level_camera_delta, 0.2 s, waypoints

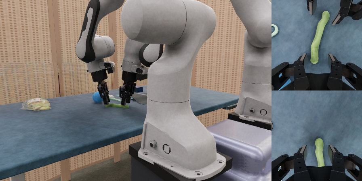R -48 244 962, -15 99 8, -42 1 -91, 43. L -147 244 978, 25 97 -1, -1 -1 -100, 44. Camera 280, 0 19 98, 100 0 0

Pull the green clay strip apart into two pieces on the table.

R493512500499498500501 L498511507500501499499
